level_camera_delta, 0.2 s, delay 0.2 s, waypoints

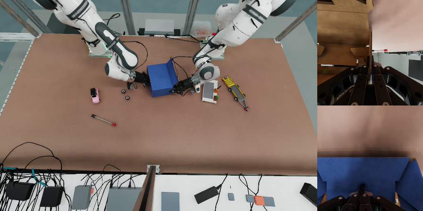R -53 857 489, 68 71 17, -23 -1 97, 0. L 96 861 408, -87 46 -21, 25 4 -97, 4. Camera 932, 1 95 32, 100 -1 0

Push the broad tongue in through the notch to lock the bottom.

R507504498498501499500 L500500499500500500496
